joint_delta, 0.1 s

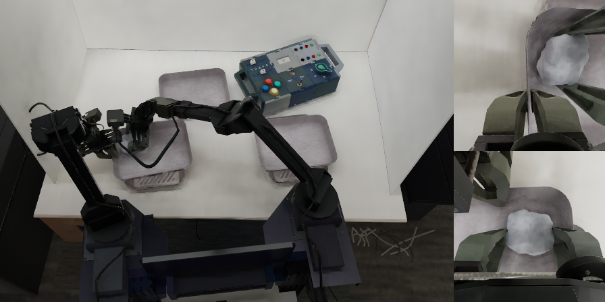R joints 52 52 -27 27 45 -56, 318 258 65, -4 52 -86, 100 5 -2, 55. L joints 18 8 45 -27 45 33, 274 304 72, 1 -32 -95, 7 -94 32, 2. Camera -425 15 1233, 50 -6 -86, -12 -99 0

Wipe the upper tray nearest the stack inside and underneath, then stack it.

R511500481501505502475 L500500500500500500498
